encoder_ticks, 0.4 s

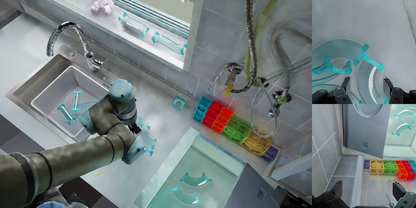R joints 44 -126 109 -96 -71 -42, 377 -285 628, 48 -3 -87, 1 100 -3, 88. L joints 78 -85 133 -138 -91 7, 418 255 233, 0 -1 -100, 31 95 -1, 60. Camera 166 -47 1156, 39 27 -88, 56 -83 0
2547,611,3294,950,1237,1573,88,2938,1084,3558,473,1013,2127,60

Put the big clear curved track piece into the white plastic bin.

2547,611,3294,950,1237,1573,88,2938,1089,3563,465,1013,2127,60
